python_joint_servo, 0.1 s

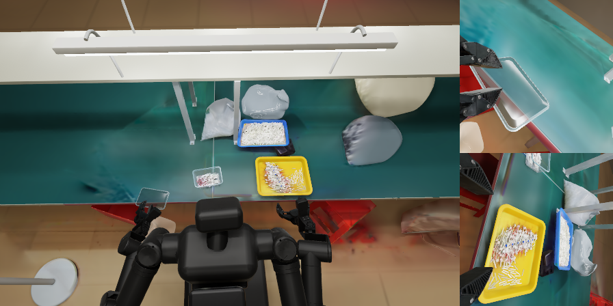R joints 63 -8 -47 -159 -30 43 28, 260 -346 204, 77 19 -60, 24 -97 0, 108. L joints 53 27 19 -126 -18 19 -9, 297 431 53, 79 12 -60, -38 -66 -64, 36. Camera -118 -42 1414, 48 -1 -88, -2 -100 0
right.servo_j([1.092, -0.138, -0.824, -2.777, -0.519, 0.750, 0.493])
right.gripper.move(0.108)
left.servo_j([0.931, 0.479, 0.330, -2.201, -0.318, 0.338, -0.154])
left.gripper.move(0.036)

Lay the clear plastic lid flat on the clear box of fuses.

left.servo_j([0.995, 0.484, 0.316, -2.059, -0.408, 0.094, 0.018])
left.gripper.move(0.035)
